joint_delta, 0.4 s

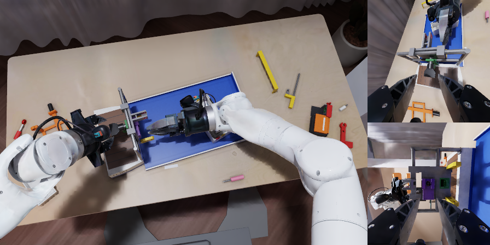R joints -26 -66 -20 -52 132 43 56, 440 67 142, -4 100 -1, 0 -1 -100, 38. L joints 6 -16 6 -116 -34 36 -32, 442 191 196, 43 -35 -83, -90 -26 -36, 44. Camera 172 15 999, 31 -4 -95, -14 -99 0

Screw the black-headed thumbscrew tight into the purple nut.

R500500500500500500500499 L532515492605366392444499
